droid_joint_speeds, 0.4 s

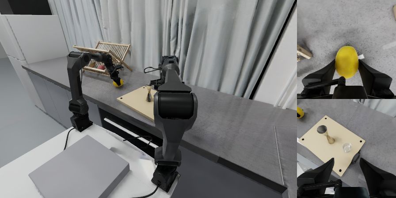R joints 30 69 -66 0 57 3, 269 -135 165, 50 26 -83, 46 -89 0, 74. L joints 16 101 -77 -10 53 45, 396 374 36, 32 -3 -95, -40 -91 -11, 58. Camera -317 -421 499, 71 48 -51, 56 -83 0

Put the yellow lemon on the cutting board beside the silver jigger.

[0.00, 0.00, 0.00, 0.00, 0.00, 0.00, 0.25, 0.00, -0.04, -0.14, 0.02, 0.18, -0.04, 0.53]
